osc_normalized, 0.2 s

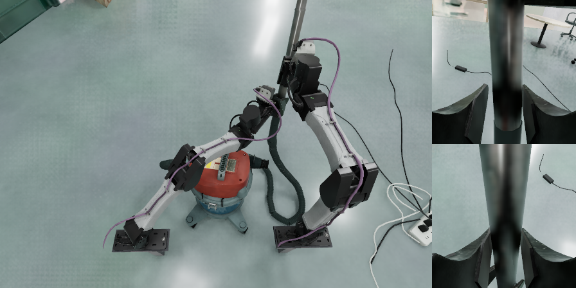R 513 -252 696, 98 -2 -17, -3 -100 -4, 34. L 478 -251 596, 71 -65 28, -71 -68 21, 42. Camera -155 14 1260, 53 0 -85, -2 -100 -1

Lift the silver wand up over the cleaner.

[-0.002, 0.004, 0.004, 0.000, 0.000, 0.000, 1.00, 0.007, 0.008, 0.008, -0.007, -0.011, -0.011, 1.00]
